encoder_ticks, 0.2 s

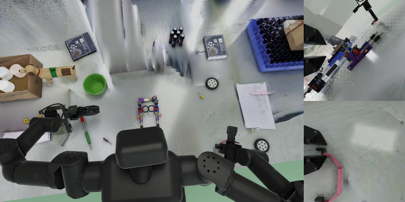R joints -78 -124 129 -133 -94 28 -27, 104 -455 30, 18 -6 -98, -23 -97 2, 21. L joints -34 78 -73 -86 -97 0 68, 338 273 140, 16 -96 -22, 72 26 -64, 24. Camera 43 -41 1224, 30 -1 -96, -4 -100 -1
1161,635,3511,536,983,2370,1736,21,1658,2931,1219,1073,944,2051,2820,24

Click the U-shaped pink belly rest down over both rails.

1193,575,3420,484,952,2429,1741,0,1658,2931,1219,1073,944,2051,2820,23
